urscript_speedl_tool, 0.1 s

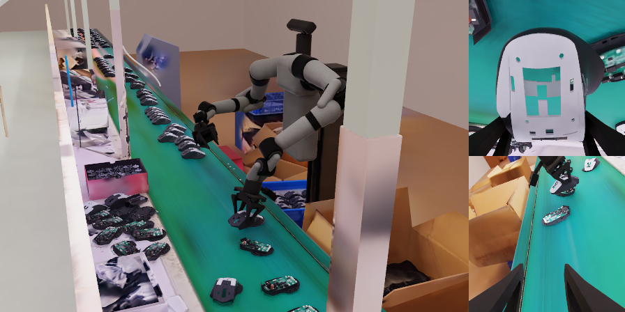R -88 648 1913, 43 27 -86, -88 35 -33, 37. L 29 758 1481, -28 94 -18, 58 2 -81, 59. Camera 842, 0 34 94, 100 0 0

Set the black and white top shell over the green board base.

speedl(in_tool([0.000, 0.000, 0.000, 0.00, 0.00, 0.00]), a=5) # right
rq_move(147) # right
speedl(in_tool([0.094, -0.159, -0.020, 0.06, 0.05, 0.12]), a=5) # left
rq_move(110) # left
